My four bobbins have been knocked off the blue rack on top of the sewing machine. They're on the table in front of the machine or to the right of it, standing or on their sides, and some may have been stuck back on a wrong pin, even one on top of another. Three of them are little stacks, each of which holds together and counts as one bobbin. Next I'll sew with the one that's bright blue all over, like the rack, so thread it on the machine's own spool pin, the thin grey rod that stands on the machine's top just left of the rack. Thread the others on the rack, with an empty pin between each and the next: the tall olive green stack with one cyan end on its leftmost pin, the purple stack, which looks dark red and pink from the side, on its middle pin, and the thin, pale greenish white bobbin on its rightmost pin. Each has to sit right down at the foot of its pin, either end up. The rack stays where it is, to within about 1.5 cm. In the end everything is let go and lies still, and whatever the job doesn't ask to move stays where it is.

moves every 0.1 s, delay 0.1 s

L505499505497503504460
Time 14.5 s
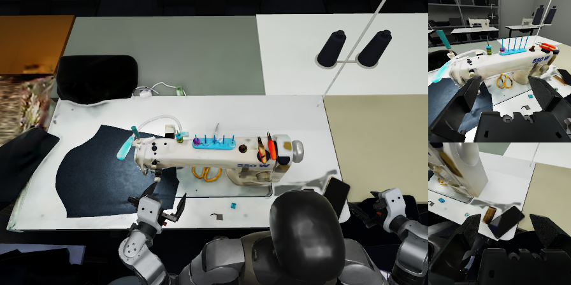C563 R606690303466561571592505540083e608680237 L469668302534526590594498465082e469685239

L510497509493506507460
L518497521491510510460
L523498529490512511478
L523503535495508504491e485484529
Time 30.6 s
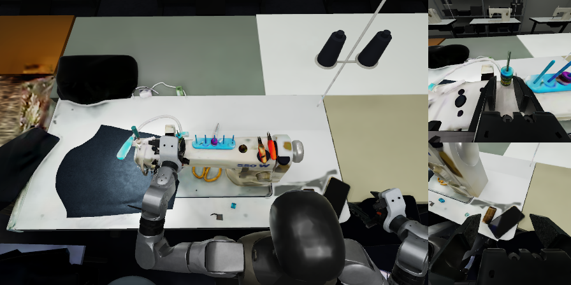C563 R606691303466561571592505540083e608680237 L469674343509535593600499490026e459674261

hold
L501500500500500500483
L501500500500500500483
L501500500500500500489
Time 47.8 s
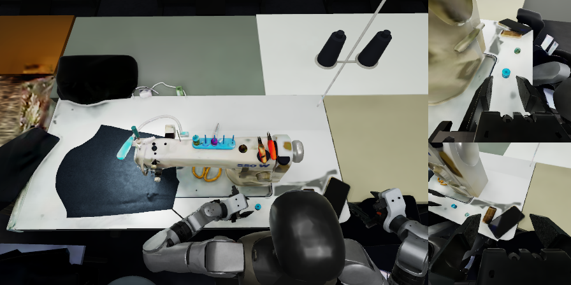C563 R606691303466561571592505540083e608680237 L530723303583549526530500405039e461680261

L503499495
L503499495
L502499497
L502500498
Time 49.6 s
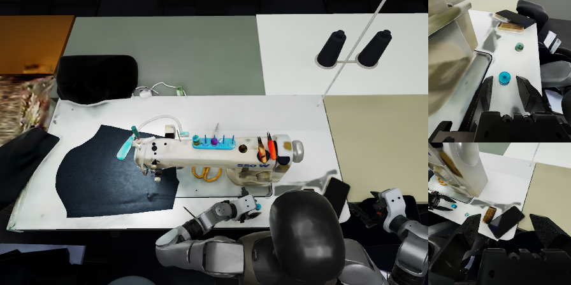C563 R606691303466561571592505540083e608680237 L539732303583551523529498404039e468689264

L502503502500500500460
L501501501500500500475
L501501501500500500481
L500501501500499501481
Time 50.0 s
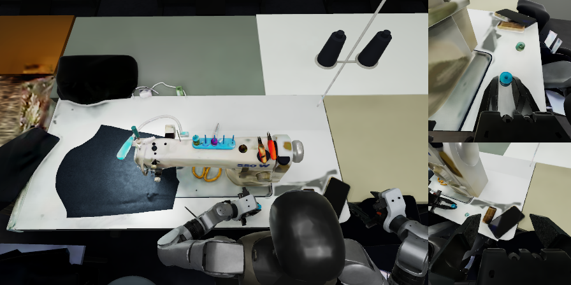C563 R606691303466561571592505540083e608680237 L539733304583551523529498404019e469690265

L500501501500500501481
L495490500
L491478498
L490473497502503502490
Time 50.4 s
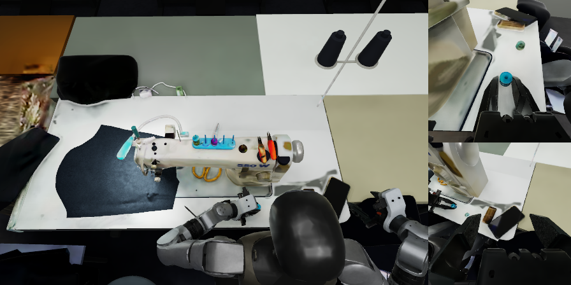C563 R606691303466561571592505540083e608680237 L538732304582553523528498404019e468689265

L495473498504506502490
L497479499510515508490
L499481500514522513490
L501480500516526519490
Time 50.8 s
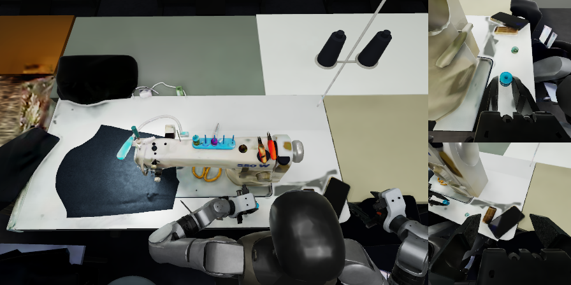C563 R606691303466561571592505540083e608680237 L536725303581555519521504402019e464683267

L501481499514527522490
L501477501511522522490e510488536
L500474503507517521490e515487537
L500466505503508516490
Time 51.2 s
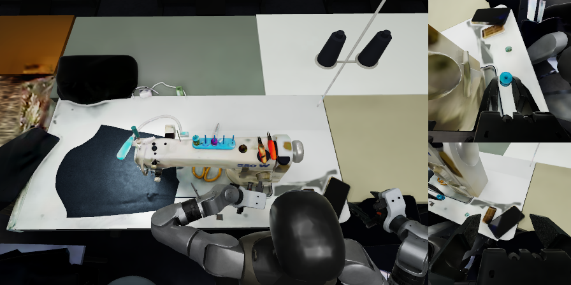C563 R606691303466561571592505540083e608680237 L537716304570571506484523404019e465677279

L497460510501501512490
L493455511497493504490
L491451516497488499490
L483447522499483493490
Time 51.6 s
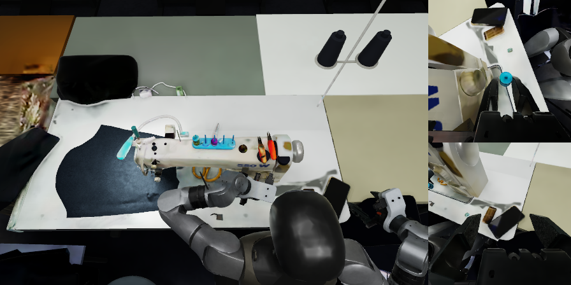C563 R606691303466561571592505540083e608680237 L536701307559581504476522406019e469671290

L478444527502479489490
L467441533505476483490
L461440535506474480490
L451440539508474478490
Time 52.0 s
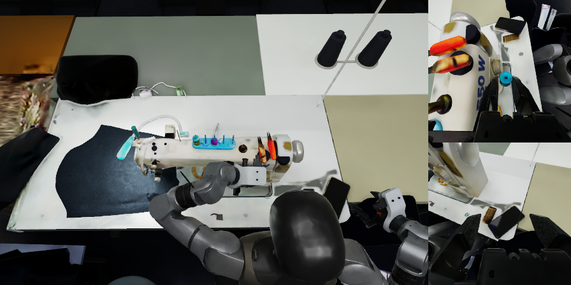C563 R606691303466561571592505540083e608680237 L527685315565574519502524403019e465666286

L447438541511476476490
L439445542511477475490
L434446543512477475490
L429454543510478478490
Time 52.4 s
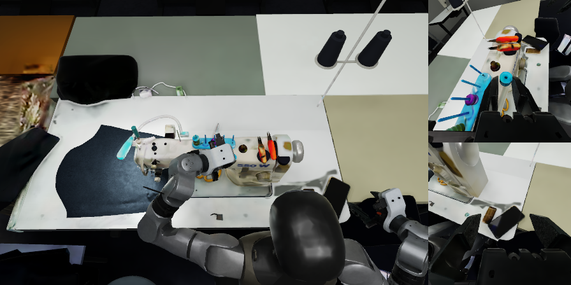C563 R606691303466561571592505540083e608680237 L509669328573553543536524410019e460667276

L428462540506480479490
L433474533500483483490
L438480527496484486490
L447486517490485493490
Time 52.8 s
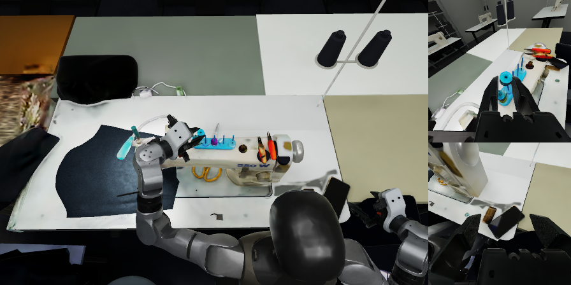C563 R606691303466561571592505540083e608680237 L487657340571534562560517422019e460666275

L453487509486484497490
L464492500482484502490
L472495496480484503490
L485503499484488503490
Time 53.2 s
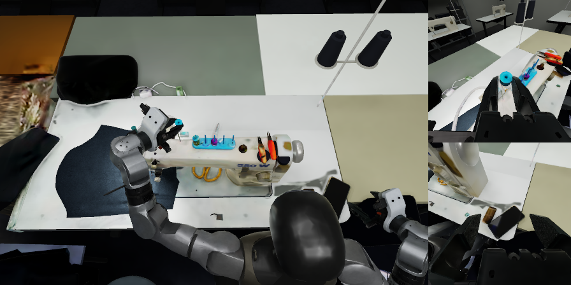C563 R606691303466561571592505540083e608680237 L474652343562539568571506430019e460657277

L494509505488492502490e503486503
L499515506494496501490e500496499
L501513505498498499490
L500508502
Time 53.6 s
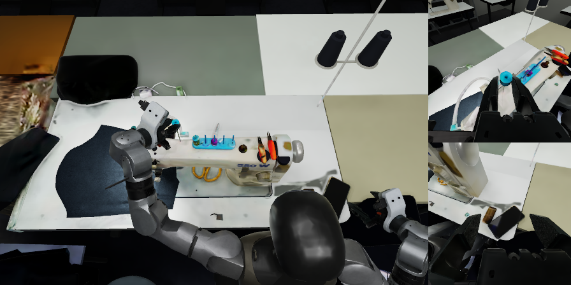C563 R606691303466561571592505540083e608680237 L471655344553553566578498438019e461651279

L502495501503500499490
L501492501503500499490
L500493500
L499493500
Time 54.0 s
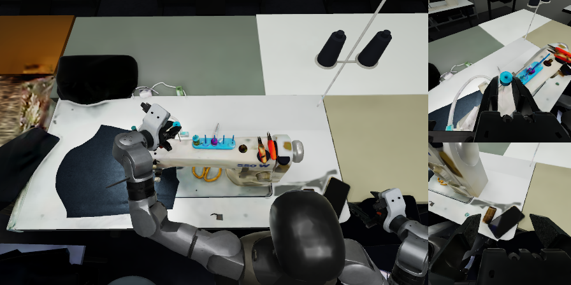C563 R606691303466561571592505540083e608680237 L471657345553553566579498438019e460652278

L499494500
L499494500
L499496500
L499497500
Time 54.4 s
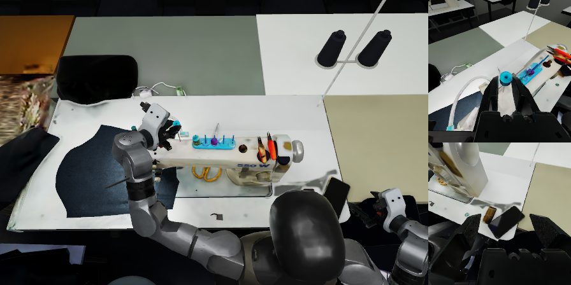C563 R606691303466561571592505540083e608680237 L471656345554552567579498438019e461652278

hold
hold
hold
hold
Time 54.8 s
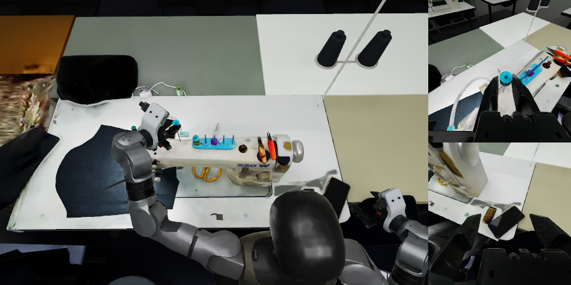C563 R606691303466561571592505540083e608680237 L471656345554551567579498438020e460652278

L499504499
L499507497
L501510497
L502510499
L503505500
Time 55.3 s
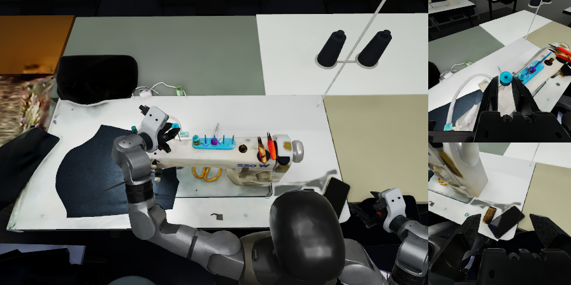C563 R606691303466561571592505540083e608680237 L470659344553553567579497439020e460653276

L502499500
L502498500
hold
hold
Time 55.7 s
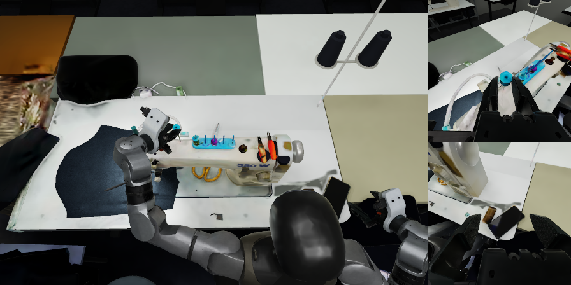C563 R606691303466561571592505540083e608680237 L471660344553552567579498439020e459654276

hold
hold
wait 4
L500502500
L500504500
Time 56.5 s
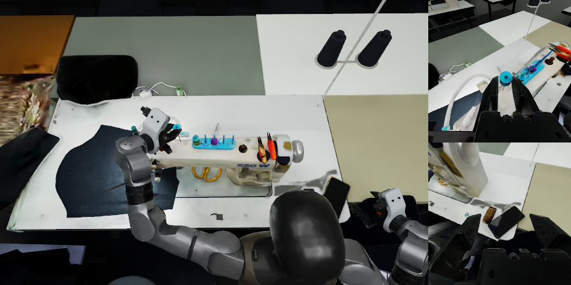C563 R606691303466561571592505540083e608680237 L471660344554552567579498438020e459654276

L500504500
L500503500
hold
hold
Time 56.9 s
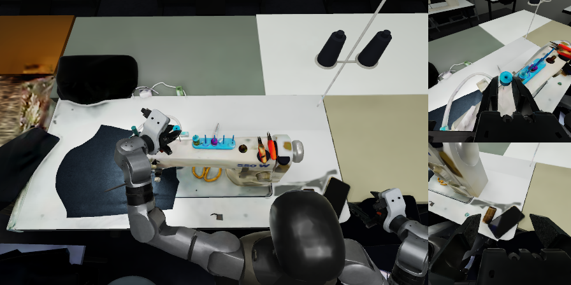C563 R606691303466561571592505540083e608680237 L471662344553552567579498438020e459655275

hold
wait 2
L501512500
L500523500
L502530501
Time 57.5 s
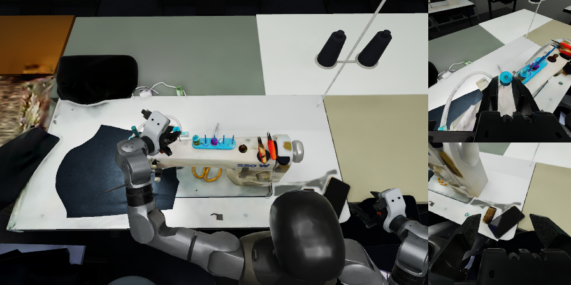C563 R606691303466561571592505540083e608680237 L471665344553552566579498438020e459656274

L501529502
L501522502
L500514502504500500490
L500505501503500500514
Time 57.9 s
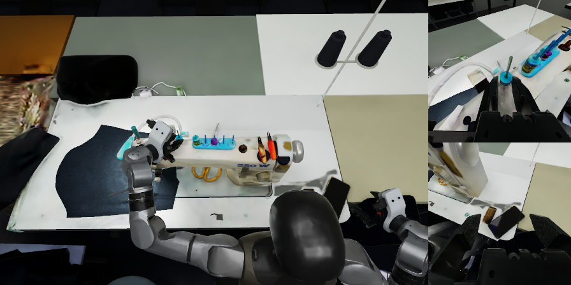C563 R606691303466561571592505540083e608680237 L471676344553553566579497438020e458662272

L501501501502501499507
L501499500500500499505
hold
hold
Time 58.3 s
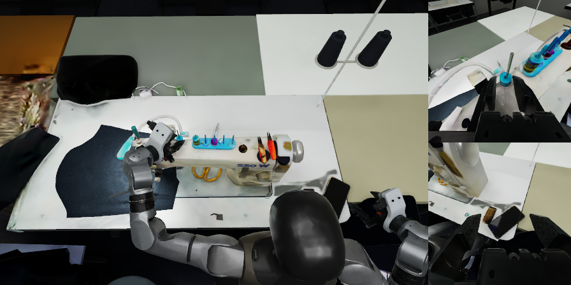C563 R606691303466561571592505540083e608680237 L471677344554551567579499438027e458664271

hold
hold
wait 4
L494493493
L487486485
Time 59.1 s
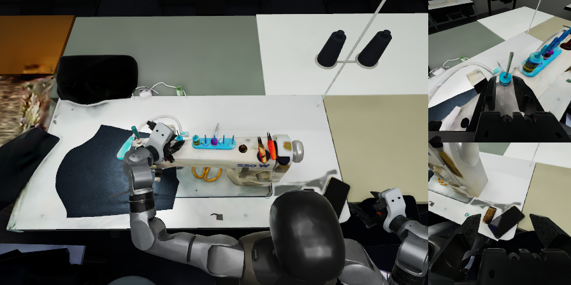C563 R606691303466561571592505540083e608680237 L471677344554551567579498438027e458663270

L490482477499501499500
L496480475498502498500
L519484473495507497513
L537489472493510496513
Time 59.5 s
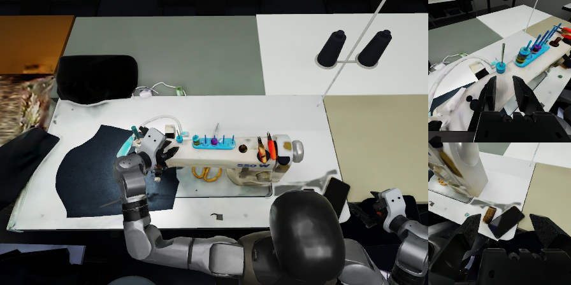C563 R606691303466561571592505540083e608680237 L468673336555553564578494438029e457660266

L559497470492515498508
L571501470492518500500
L578508469493522503500
L578514468493523506500
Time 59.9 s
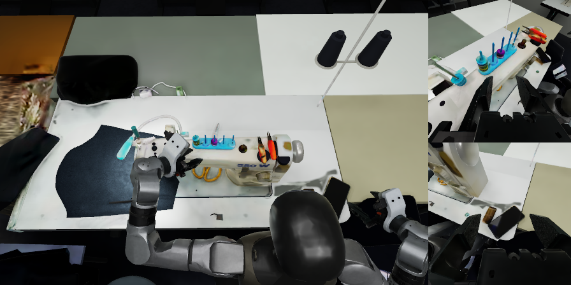C563 R606691303466561571592505540083e608680237 L489671326567557549565488425039e457659265

L575527466493524510500
L573536464493524512500
L568546464493525515500
L565549464495526517500
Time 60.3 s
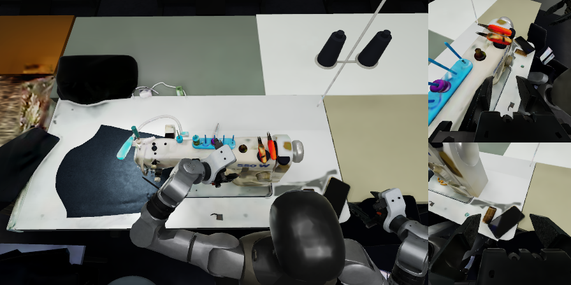C563 R606691303466561571592505540083e608680237 L516675316571565528540495409039e460659275

L559556466495526522500
L555556469496526524500e555499560
L550559475496523528500e568493554
L546561482497518530500
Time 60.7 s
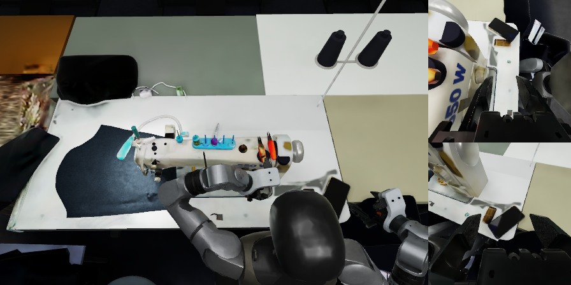C563 R606691303466561571592505540083e608680237 L540691305560580504507500400039e476661297

L541565487498513535500
L536564495502509537500
L523559503506503537500
L513551509510500533500e575492481
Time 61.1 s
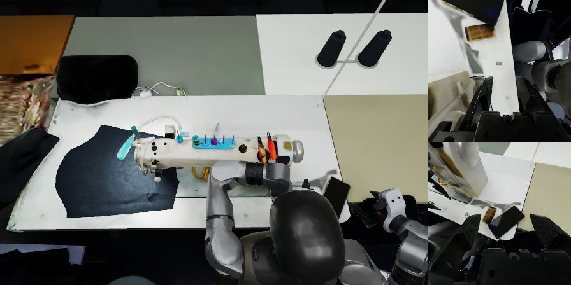C563 R606691303466561571592505540083e608680237 L556708298531595490486495401039e504660308

L504537510509498523500e549492482
L501528511507498513500
L498516510504497506500
L500507507503499502500
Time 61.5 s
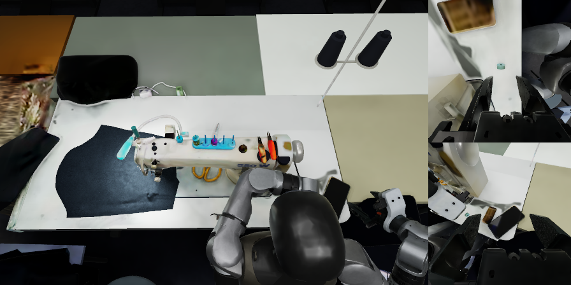C563 R606691303466561571592505540083e608680237 L560722299501600497486497401039e525658303

L499503506
L500502504
L500501504
L500501504
L500501504
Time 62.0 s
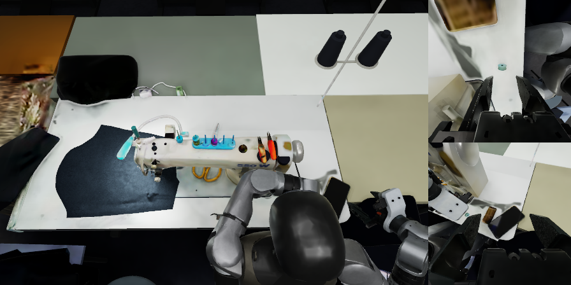C563 R606691303466561571592505540083e608680237 L559723299500600497487497401039e526658302

L500500503
hold
hold
hold
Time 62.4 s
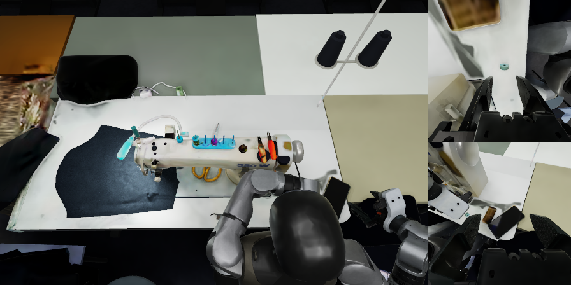C563 R606691303466561571592505540083e608680237 L559723300499600499487499401039e526659302

hold
L502512499
L504523499500502500500
L504526499
L502522502
L501517502
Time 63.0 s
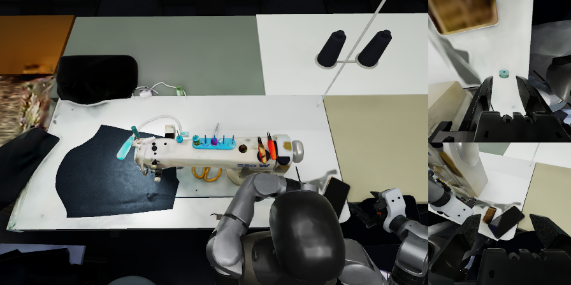C563 R606691303466561571592505540083e608680237 L561729299499600499485499401039e528662301

L500515501
L499509501
L499504500
hold
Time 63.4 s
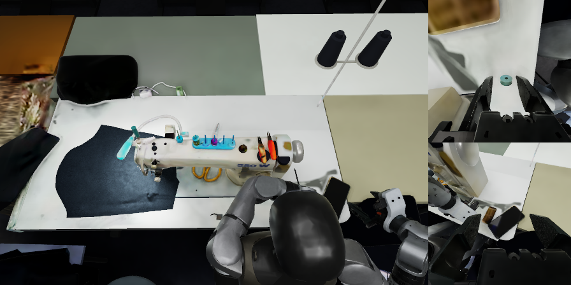C563 R606691303466561571592505540083e608680237 L561734300500600500485500401039e528665300

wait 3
L498502499
L497502499
L498501499
L498501499
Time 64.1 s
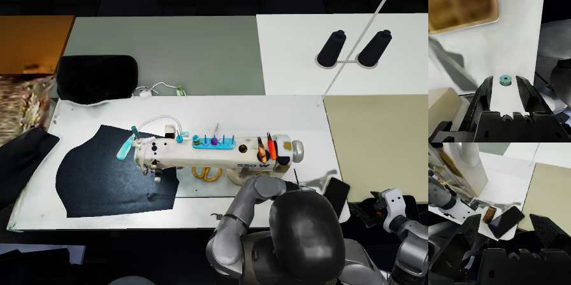C563 R606691303466561571592505540083e608680237 L561734300500600499485499401039e528665300

L498501499500499501461
L498501500500499501461
L498501500500500501474
L499501500500500500483
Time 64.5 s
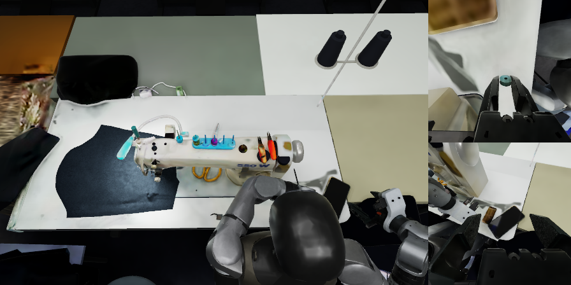C563 R606691303466561571592505540083e608680237 L561734299500600499485499401018e528665300

L499501500500500500483
L498501500500500500483
L498489501
L499477501
L503468499498498496490
L507467497497497491490
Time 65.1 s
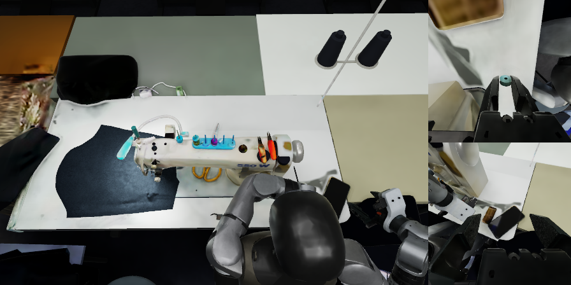C563 R606691303466561571592505540083e608680237 L560731301499600501486501401018e527663301

L511462501497494480490
L517456505497492472490e458490517
L521446506498491463490e448496515
L523438507500491458490
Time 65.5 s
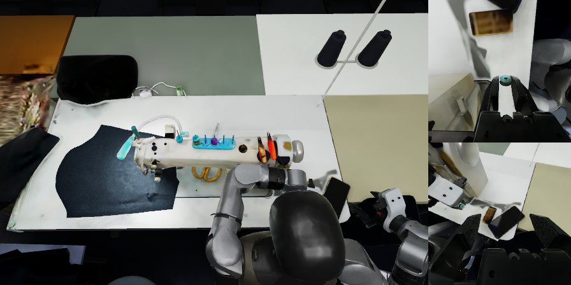C563 R606691303466561571592505540083e608680237 L562718305522598502497502400018e514659306

L517431509503491457490
L511426513507491457490
L503423512509491459490e451514490
L495423515511490461490e455517485
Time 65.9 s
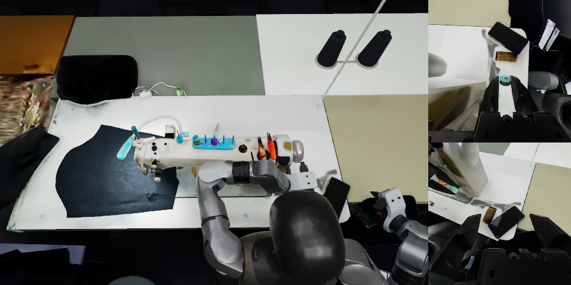C563 R606691303466561571592505540083e608680237 L564698311563577513514505401018e494661306

L485427518513487465490
L477430521515485468490
L471438523515483473490
L467446524513482477490
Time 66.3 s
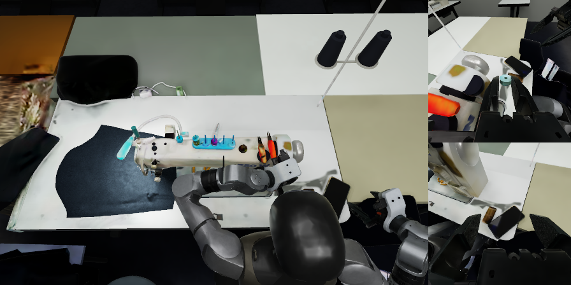C563 R606691303466561571592505540083e608680237 L557678318582546534535508407018e478667299

L458451530512477479490
L450455534511473480490
L442460535511468482490
L438464533511466484490e483509470
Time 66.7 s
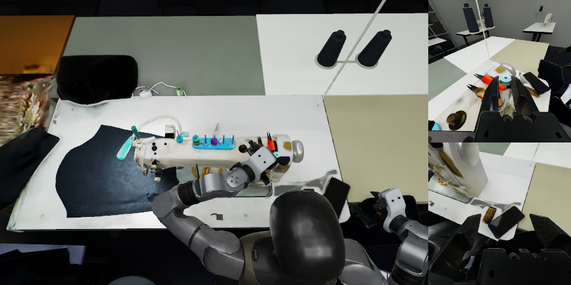C563 R606691303466561571592505540083e608680237 L541666329574525563563506423018e467668287

L439468525511466486490e488510474
L439470520511465488490
L450476511510469492490
L459481505508474494490
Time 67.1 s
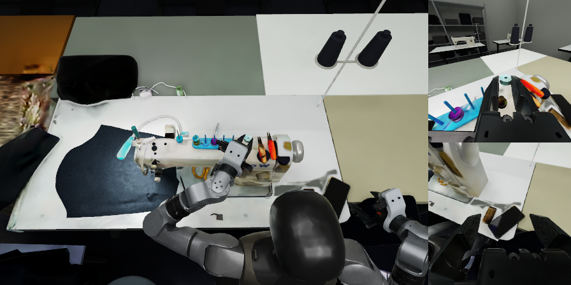C563 R606691303466561571592505540083e608680237 L522660337548511587588502452018e462671278

L476489507506483497490
L488497511504490498490
L496504511503495499490
L498511509
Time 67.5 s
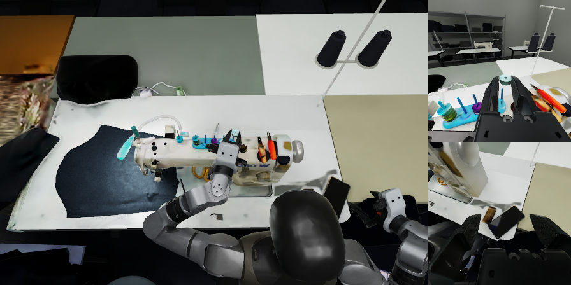C563 R606691303466561571592505540083e608680237 L512656340526502597597500474018e462673277

L499507505
L500501503
L500498501
L500498500
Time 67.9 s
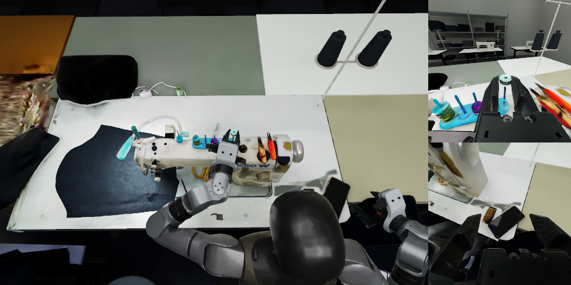C563 R606691303466561571592505540083e608680237 L511659342523502597597500477018e463676277

L500497500
L500497500
L499497500
L499498500
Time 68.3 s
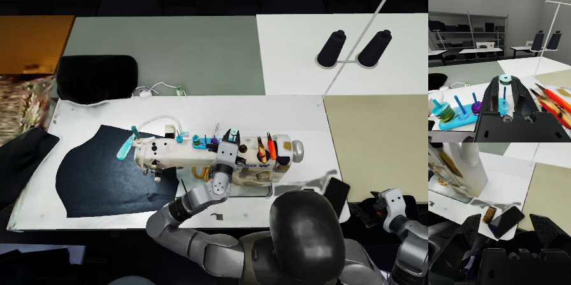C563 R606691303466561571592505540083e608680237 L511659342523502597597500477018e463676277

hold
hold
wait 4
L500502500
L500504500
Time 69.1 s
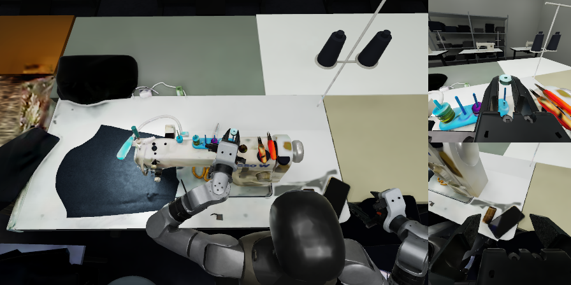C563 R606691303466561571592505540083e608680237 L511659342523501597597500477018e463676277

L500506499
L501508499
L502505499
L503502499
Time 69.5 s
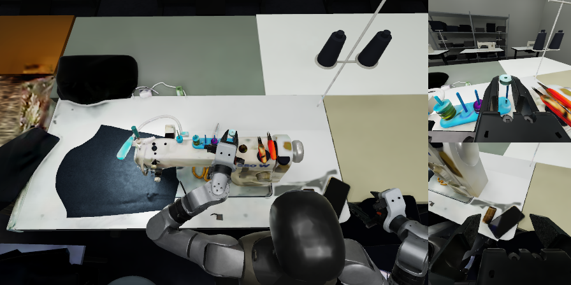C563 R606691303466561571592505540083e608680237 L510661343522502598598500478018e463677276

L503501499
L503501499
L503501499
L503502499
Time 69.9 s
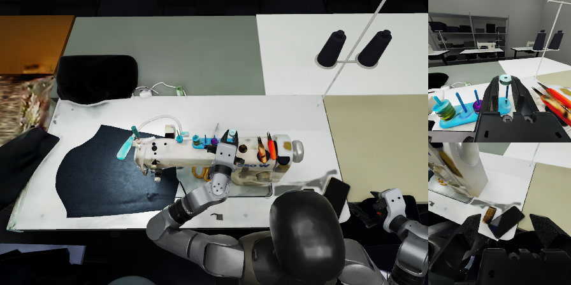C563 R606691303466561571592505540083e608680237 L510661343522501597597500478018e464677276

L503501499
L502500499
hold
hold
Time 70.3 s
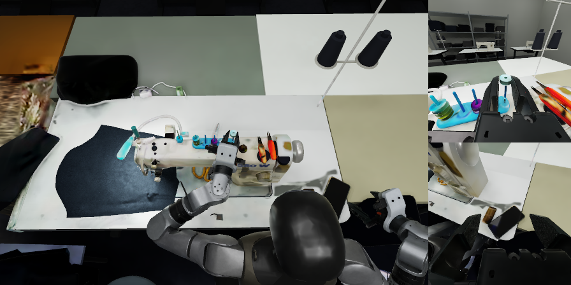C563 R606691303466561571592505540083e608680237 L511661342523502597597500477018e464678276

hold
L500502500
L500504500
L500505500
L500505499
L500506499
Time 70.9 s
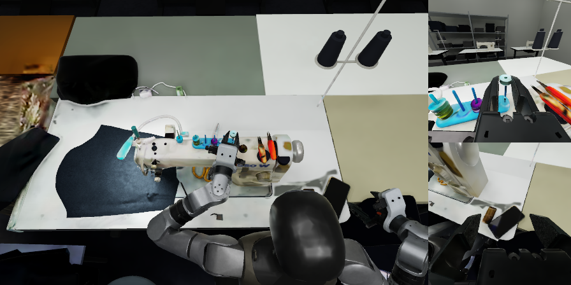C563 R606691303466561571592505540083e608680237 L511662342523501597597500477018e464678276

L500506500
L500503500
hold
hold
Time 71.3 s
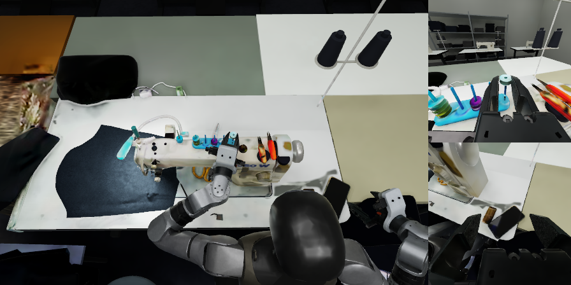C563 R606691303466561571592505540083e608680237 L511663342523501597597500477018e464680274

hold
L500513500
L500524500
L500525501
L499517501
